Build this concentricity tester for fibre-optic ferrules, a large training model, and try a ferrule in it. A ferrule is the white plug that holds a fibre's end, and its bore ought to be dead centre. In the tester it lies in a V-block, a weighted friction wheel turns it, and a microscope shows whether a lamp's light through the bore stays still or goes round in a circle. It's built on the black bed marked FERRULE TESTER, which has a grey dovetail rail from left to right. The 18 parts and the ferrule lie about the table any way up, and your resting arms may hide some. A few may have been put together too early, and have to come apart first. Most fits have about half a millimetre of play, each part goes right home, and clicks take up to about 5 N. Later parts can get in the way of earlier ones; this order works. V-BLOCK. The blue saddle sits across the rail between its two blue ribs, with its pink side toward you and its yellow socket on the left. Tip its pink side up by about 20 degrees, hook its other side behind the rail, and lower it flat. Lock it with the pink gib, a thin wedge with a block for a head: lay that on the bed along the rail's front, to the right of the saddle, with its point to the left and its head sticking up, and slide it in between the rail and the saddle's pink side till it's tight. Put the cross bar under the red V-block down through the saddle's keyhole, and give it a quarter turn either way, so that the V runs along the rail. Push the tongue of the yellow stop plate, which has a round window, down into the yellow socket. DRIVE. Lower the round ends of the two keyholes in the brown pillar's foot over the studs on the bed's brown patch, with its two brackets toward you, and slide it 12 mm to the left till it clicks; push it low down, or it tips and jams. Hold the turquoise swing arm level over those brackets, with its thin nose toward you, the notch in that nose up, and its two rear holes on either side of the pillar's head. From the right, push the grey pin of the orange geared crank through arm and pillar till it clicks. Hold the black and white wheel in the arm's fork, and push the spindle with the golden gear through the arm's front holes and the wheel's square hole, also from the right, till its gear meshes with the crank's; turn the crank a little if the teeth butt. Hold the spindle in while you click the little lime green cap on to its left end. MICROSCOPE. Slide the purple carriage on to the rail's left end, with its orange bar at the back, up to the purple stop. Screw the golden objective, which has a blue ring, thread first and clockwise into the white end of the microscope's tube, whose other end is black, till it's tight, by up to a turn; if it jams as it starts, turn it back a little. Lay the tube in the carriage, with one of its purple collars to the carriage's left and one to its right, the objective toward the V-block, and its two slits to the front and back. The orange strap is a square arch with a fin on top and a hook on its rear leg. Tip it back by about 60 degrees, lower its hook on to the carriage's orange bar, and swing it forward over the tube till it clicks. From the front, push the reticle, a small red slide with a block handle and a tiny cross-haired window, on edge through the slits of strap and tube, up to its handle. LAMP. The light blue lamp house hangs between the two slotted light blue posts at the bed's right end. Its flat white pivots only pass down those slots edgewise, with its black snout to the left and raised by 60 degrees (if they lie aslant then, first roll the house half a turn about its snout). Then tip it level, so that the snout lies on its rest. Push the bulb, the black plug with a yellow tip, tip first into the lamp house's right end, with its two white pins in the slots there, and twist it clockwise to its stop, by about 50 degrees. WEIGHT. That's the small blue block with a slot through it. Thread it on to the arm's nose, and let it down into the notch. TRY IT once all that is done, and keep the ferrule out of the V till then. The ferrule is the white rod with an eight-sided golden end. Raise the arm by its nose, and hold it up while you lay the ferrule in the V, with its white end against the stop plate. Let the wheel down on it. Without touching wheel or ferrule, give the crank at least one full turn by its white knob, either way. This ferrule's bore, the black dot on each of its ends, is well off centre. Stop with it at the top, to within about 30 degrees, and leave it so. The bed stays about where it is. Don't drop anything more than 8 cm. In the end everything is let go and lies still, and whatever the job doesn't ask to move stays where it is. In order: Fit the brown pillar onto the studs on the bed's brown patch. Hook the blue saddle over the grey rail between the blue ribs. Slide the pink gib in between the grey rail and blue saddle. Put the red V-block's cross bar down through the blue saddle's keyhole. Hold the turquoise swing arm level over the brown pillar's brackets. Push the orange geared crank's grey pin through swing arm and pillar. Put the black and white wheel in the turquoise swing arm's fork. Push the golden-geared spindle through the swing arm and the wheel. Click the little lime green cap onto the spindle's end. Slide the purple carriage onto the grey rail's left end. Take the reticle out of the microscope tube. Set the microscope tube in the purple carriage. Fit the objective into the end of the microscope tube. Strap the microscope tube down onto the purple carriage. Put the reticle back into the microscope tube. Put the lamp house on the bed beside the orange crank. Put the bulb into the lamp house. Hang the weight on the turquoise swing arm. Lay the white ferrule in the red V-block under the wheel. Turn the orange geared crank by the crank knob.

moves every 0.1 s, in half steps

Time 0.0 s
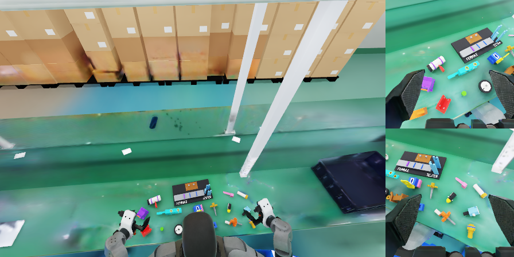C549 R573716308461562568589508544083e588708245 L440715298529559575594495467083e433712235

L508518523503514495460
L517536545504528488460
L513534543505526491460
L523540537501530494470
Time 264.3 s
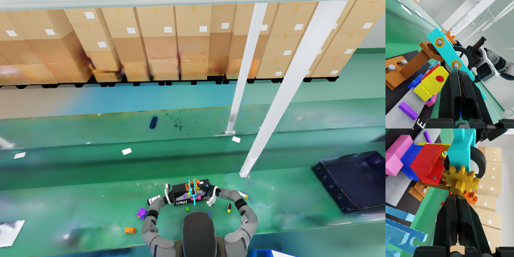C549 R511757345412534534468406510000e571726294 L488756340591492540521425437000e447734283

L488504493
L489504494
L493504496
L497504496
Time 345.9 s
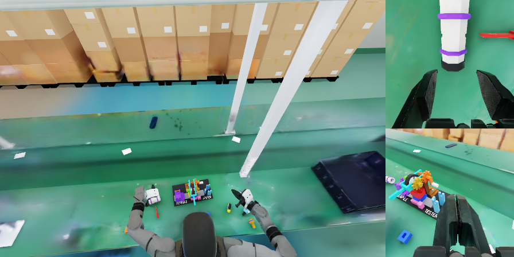C549 R555728332438525574577500564000e590696258 L428774328500600502536501407050e435712284

L499494506
L499494506
L498496504
L498498504
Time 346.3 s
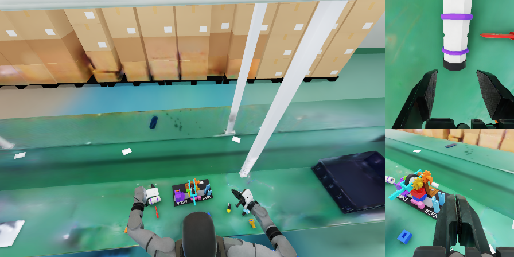C549 R555728332438525574577500564000e590696258 L427773329501600503537502407050e435712284

L499498502
hold
hold
hold
L497514501497502501500
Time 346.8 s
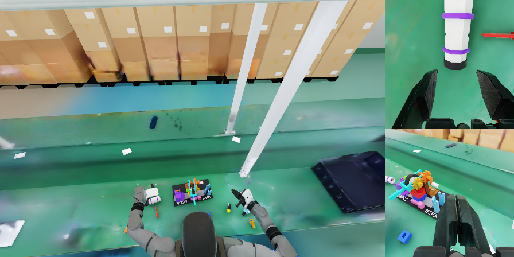C549 R555728332438525574577500564000e590696258 L427773329501600503537502407050e436712285

L495528502496502500500
L495526502
L492526498
L493524496
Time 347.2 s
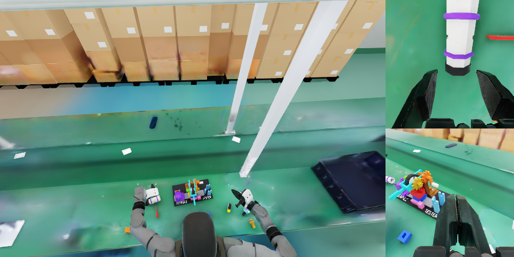C549 R555728332438525574577500564000e590696258 L427777330502600502537501407050e437715287

L497528496
L497520494
L497518494
L497518494
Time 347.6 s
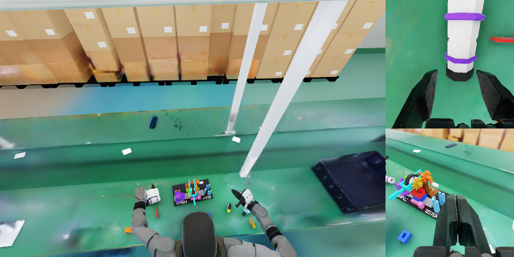C549 R555728332438525574577500564000e590696258 L427779330502600503537502407050e439716288

L497522494
L497520494
L497520494
L498518492
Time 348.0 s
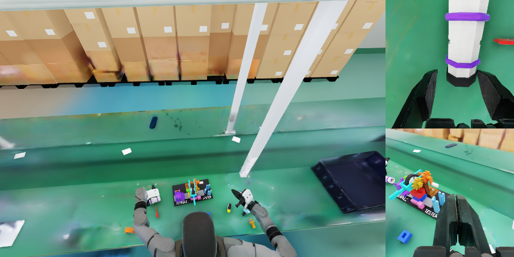C549 R555728332438525574577500564000e590696258 L427781330502600503537502407050e440717289

L498514492495502502460
L498510492495502502460
L498508492496502503464
L498508492496502503465
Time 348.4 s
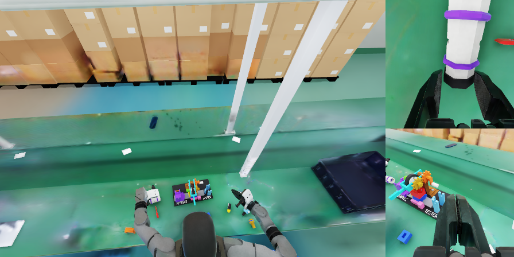C549 R555728332438525574577500564000e590696258 L427782330503600502538501407037e441718289

L498508492496502503465
L496508491
L499506493
L499506493
L499506493
L499506493
L499506493
L499506493
L499506493
R512524507487506495540 L499488497
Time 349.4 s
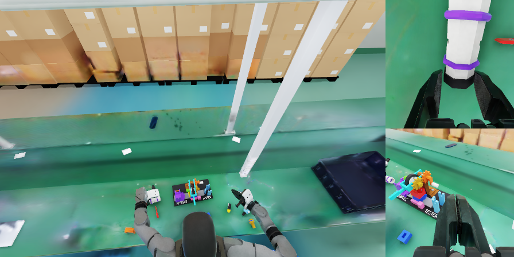C549 R555728332438526574576500564005e590695258 L427782330502600502537501407037e440718289

R526546512471512491540 L502472501500500500490
R535564510460514485533 L505454503503496495490
R541564508460518485513 L512440511507494490490
R540564501461516484500 L533442520514490478490
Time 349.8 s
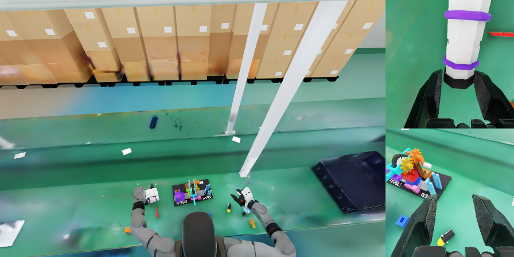C549 R560739333445546570581507559042e590693262 L426776330503600502539501408037e437714286

R540564494461516484500 L546450525518486467490
R542564486459516483500 L555454525522482459490
R543564480459516483500 L553456524521482457490
R545562472460516481500 L551452523524482456490
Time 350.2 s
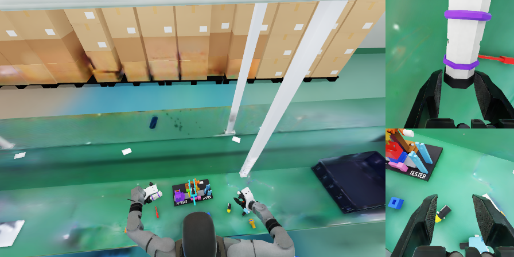C549 R567750330457568560586510550042e589691265 L434770332522597513549500413037e434712283

R546560466460516481500 L549448527525484454490
R547558459460514481500 L544442524526484455490
R546558457460514481500 L543440525526486455490
R547554450461514479500 L538434523528486456490
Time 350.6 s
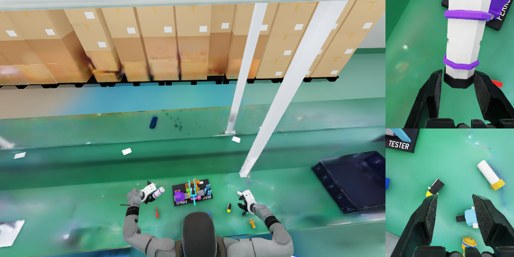C549 R574760323470584545590510541042e588690268 L440763334542587526557497418037e432712278

R550554445459514478500 L537430524530488457490
R552550442459512478500 L530424521532488458490
R551546439459512475500 L528422520533488459490
R554540438460512476500 L519416515535486460490
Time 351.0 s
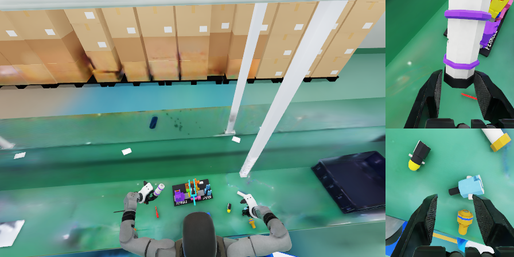C549 R582768314484595525594506535042e587689273 L443755335557571541563494423037e430711273

R553534435461512475500 L517410514537486461490
R554528438461512475500 L511404508540486463490
R551522439461512472500 L508400506542486464490e490490451
R536514458474510481500 L504400500542484468490e492482448
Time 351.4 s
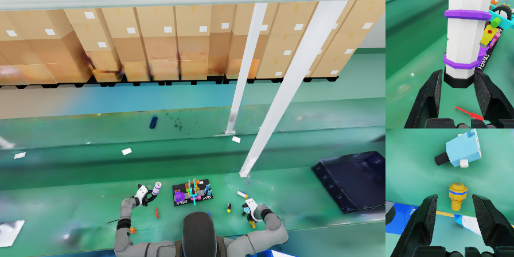C549 R589772305499600504595499530042e585689278 L444746333564552557570492429036e428708265

R522506476487508491500 L502398501542484473490
R513502489497506496500 L504404502538488480490
R512502491497504496500 L504416502534490484490
R509502491 L504432497528492490490
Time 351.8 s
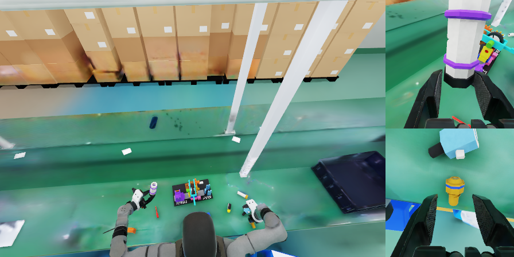C549 R590772304502600502596498529042e584688279 L442737330562537569576494435036e428704258

R506502492 L504442497524492493490
R507500495 L506444501523494494490
R505500498 L504448505522496493490
L505452507521496495490e501492489
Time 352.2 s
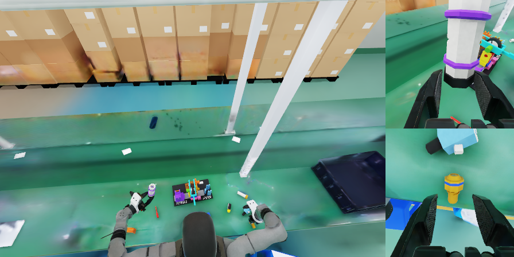C549 R591773303502600501596497528042e584689279 L442733328559531574579496438036e428698255

L503456506519496494490
L504464502515496497490
L503466499514498499490
Re505506491 L504472502512498499490
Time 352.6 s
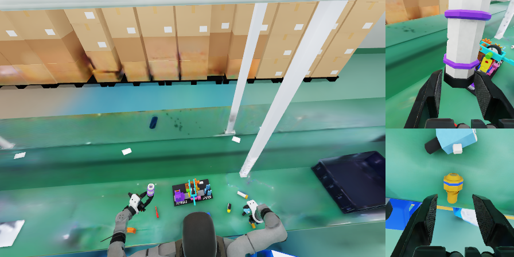C549 R591773303502600500596498527042e585689279 L442730327558526578581498441036e428699252

Re505506491 L503476504509500500490
R498496508 L504482505
R500494513 L503488504
L501490503
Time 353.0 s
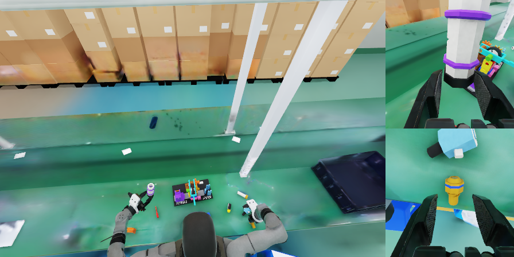C549 R590772304502600501596498527042e585689278 L442729327558525578580500441036e428699251

R502502492 L501490503
R500502496 L501490503
L501492503
L502494501
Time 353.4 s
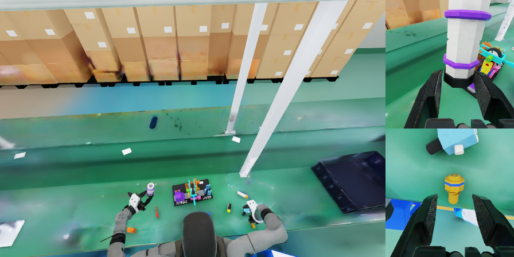C549 R591773303502600501596498527042e585689278 L442728328558524578580500441036e428699251

hold
hold
hold
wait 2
R500514500498502504500
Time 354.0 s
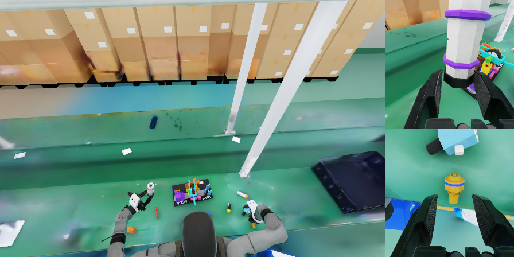C549 R591773303502600501596498527042e585690279 L442727328558524578580500440036e428699251

R502528501495504504500
R502524505
R500520509
R503520504
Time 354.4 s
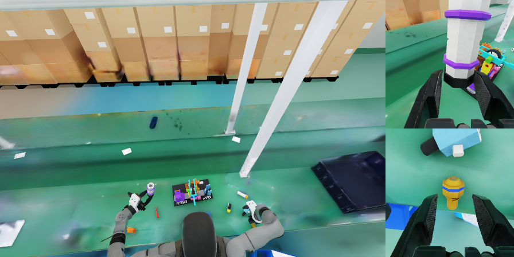C549 R591777303502600498596499528042e583691283 L442727328558524578580500441036e428699251

R501522503
R500512504
R501510503e506512494
R502510501e506514492
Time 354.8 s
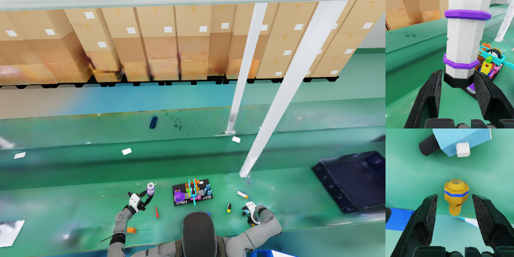C549 R591781301500600497597501526042e583694284 L442727328558524578580500441036e428699251

R501510510
R500506521507500499500
R501510510
R502508505
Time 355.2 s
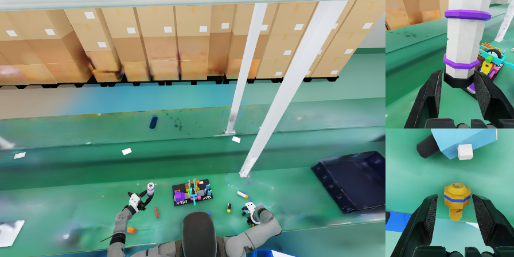C549 R591782303500600498596500527042e583696284 L442727328558524578580500441036e428699251

R503504504503500499460
R503502504501502498460
R502500501500502500472
R502500501500502500472
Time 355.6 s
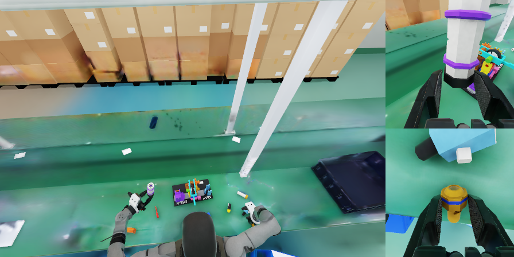C549 R591783303501600499596500527029e583696285 L442727328558524578580500441036e428699251

R502500501500502500472
hold
hold
hold
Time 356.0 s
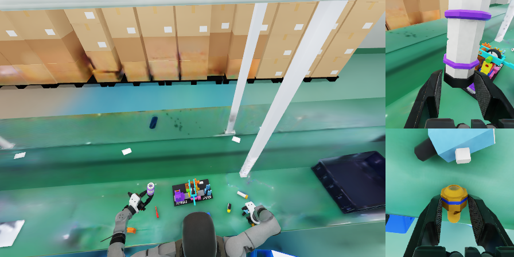C549 R591783303501600499596500526029e583696285 L442727328558524578580500441036e428699252

hold
R500488500 L506528489496512507490
R500474500 L514554478493524517490
R496458503503500499490 L537568481488534523490
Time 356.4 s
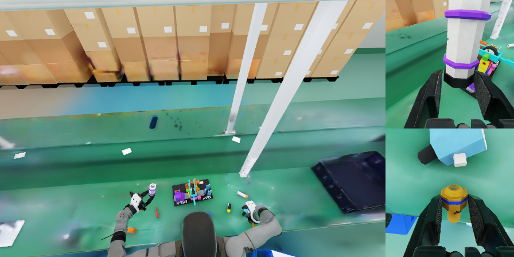C549 R591780304500600501597500525029e583694283 L445730327563525573575504434036e428700254

R498452504505498498490 L555574486481536524490
R496466503 L542560489478524515490
R496474512512494495490 L548548494477520517490
R497478523521494491490 L562524504482522520490
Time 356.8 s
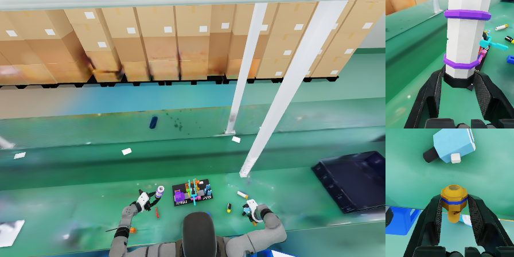C549 R591774305503600506597496525029e585691278 L454736328571537560563506423036e428703257

R498476529527496492490 L569508512490524519490
R497478526531494489490 L567508506489522524490
R500476521533494486490 L569504503490522527490
R498478517529494488490 L560500503493520526490
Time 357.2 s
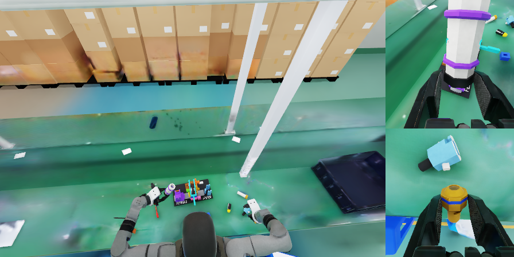C549 R592770308510597522596485524029e587689271 L467734330574546549550511414036e428704263

R492478514532496488490 L560500498494520528490
R493476510539500487490 L563498497495522534490
R484474500544504490490 L570494497500524538490
R475474496545506492490 L564502496499524540490
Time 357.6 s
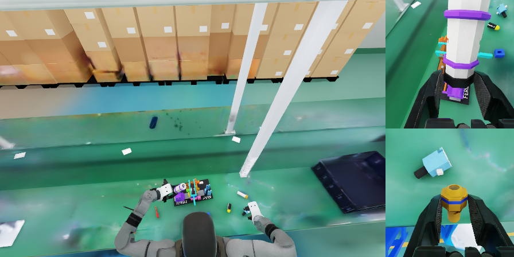C549 R592767308519589542595472516029e588688263 L480730331572558539534519408036e429706271

R461472497544508499490 L554506502500522543490
R454468498544510503490 L550506509503518545490
R451464499543514509490 L539506516506512544490
R450462500543516512490 L530506521509508541490
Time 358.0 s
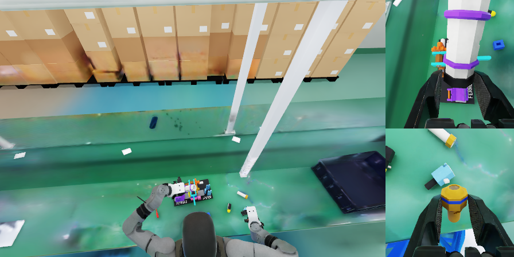C549 R587761308523575562596471501029e588688256 L491729332561572532516528405036e434705284

R448460504542518516490 L517504523509502534490
R446460503540518519490 L511502522510500528490
R449458502536518522490 L514500517507498517490
R451458503535516523490 L521500511506498510490
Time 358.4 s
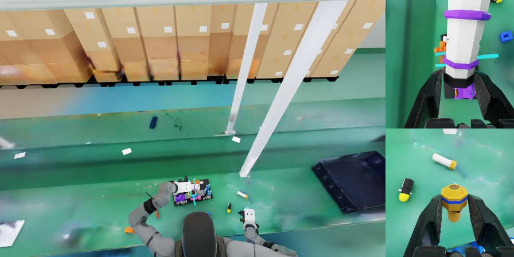C549 R580754310524560576597482483029e589691254 L494729335552579533510533406036e439702291

R452458504533516527490e503524490 L513498509504498505490
R452458504533514527490e502530488 L502496508504498505490
R454456505530514528490 L497494510505498503490
R455454508531512530490 L497492510505498503490
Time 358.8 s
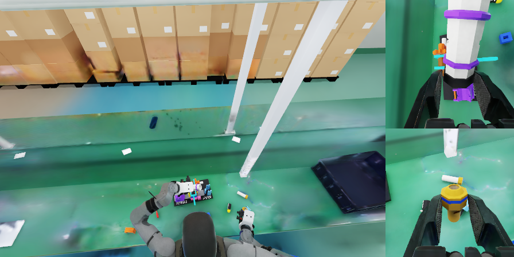C549 R574747312526547585596501470029e589698251 L496730334551579533510533406036e440702292

R459458509531512530490 L498492508505500503490
R461458513531510530490 L498492508505500503490
R460460515531508530490 L499496506
R457460516531504530490 L500498504
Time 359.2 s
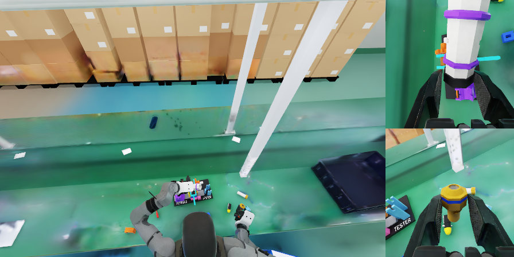C549 R569740315527533590590525464029e587708246 L496729335550579535510534407036e440702293

R453456520533500531490
R450454521534496530490e487556507
R445450523534490530490e490550515
R446446521534490530490
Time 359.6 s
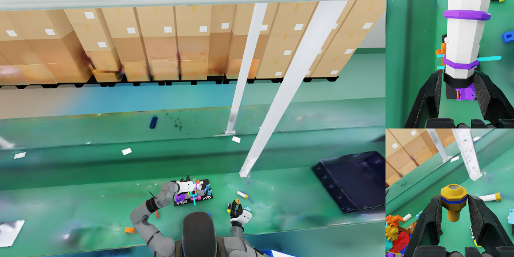C549 R561734319522520596584547472029e585719246 L496729335550579535510535407036e441702293

R446446521534486530490
R443444522534484530490
R438446523536480526490
R437450525537478524490
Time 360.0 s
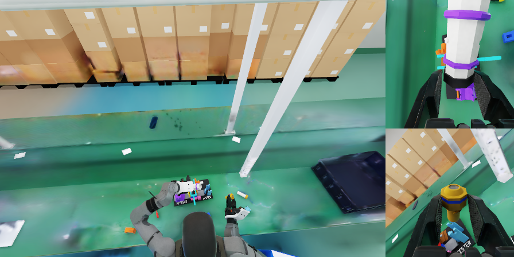C549 R552726325511503599575566489029e581729250 L496729335550579535510535407036e441702293

R432454525537474520490e481542544
R431454522535474519490e481538549
R431456519534472516490
R430460517534472516490
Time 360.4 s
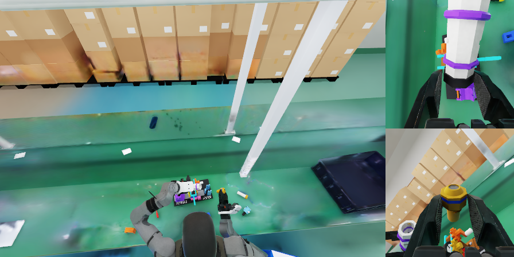C549 R540720330497483598567573515029e576737259 L496729335550579535510535407036e441702293

R431462515534472516490
R435468511533474515490
R454476505524482511490
R463480501522484510490
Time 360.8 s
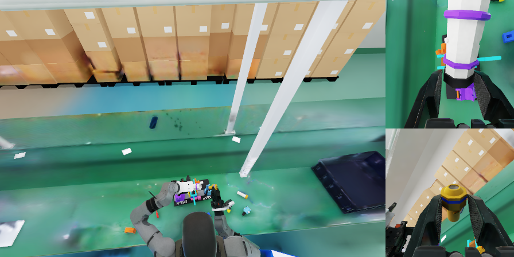C549 R530716333486467593558574535029e571741265 L496729335550579535510535407036e441702293

R467478498522486510490
R469478499522486510490
R474480497520488509490
R484484496512492507490
